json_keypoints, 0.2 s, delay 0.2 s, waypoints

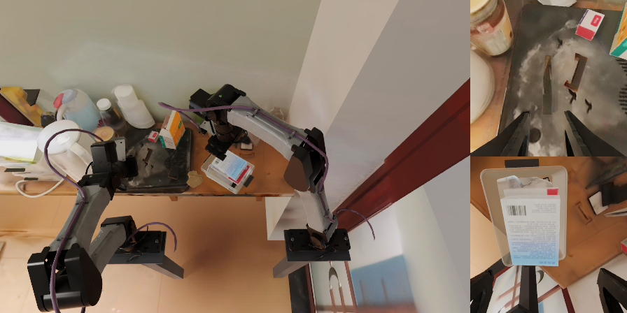R 267 -13 204, 13 -6 -99, 80 -59 14, 83. L 253 340 125, 67 9 -74, 14 -99 0, 25. Camera -184 -23 922, 50 -1 -87, -1 -100 1
{"right": {"points": [251.1, -5.6, 322.3, 225.7, 17.1, 196.3, 307.6, -43.3, 210.8]}, "left": {"points": [173.1, 329.0, 213.4, 256.5, 317.9, 124.9, 250.2, 362.9, 124.9]}}

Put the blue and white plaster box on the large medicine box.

{"right": {"points": [252.5, -5.1, 320.4, 226.6, 17.7, 194.4, 308.9, -43.2, 208.9]}, "left": {"points": [168.8, 328.7, 224.8, 247.0, 316.8, 131.5, 240.5, 362.9, 131.9]}}
